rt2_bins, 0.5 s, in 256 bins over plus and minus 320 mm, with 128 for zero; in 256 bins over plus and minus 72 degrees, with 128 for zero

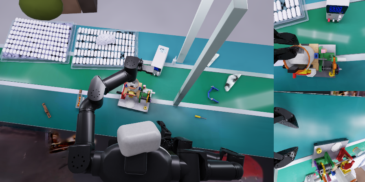R 257 -134 58, 61 38 -69, 79 -27 55, 58. L 573 45 192, -1 0 -100, -98 18 1, 2. Camera 49 -5 1389, 34 2 -94, 5 -100 0

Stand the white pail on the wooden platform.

0 128 128 128 128 128 128 94 128 128 128 129 128 128 217
